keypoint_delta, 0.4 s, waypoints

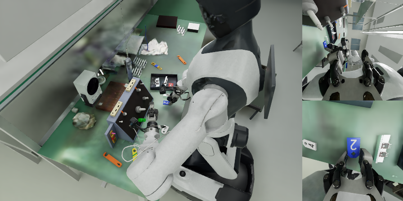R 132 950 729, -41 91 -7, 14 14 98, 34. L 6 770 561, 1 -1 100, -13 -99 -1, 54. Camera 995, 0 79 62, 100 0 0

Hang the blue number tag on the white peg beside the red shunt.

R505484510490483485482483414 L559539448503509501521497498
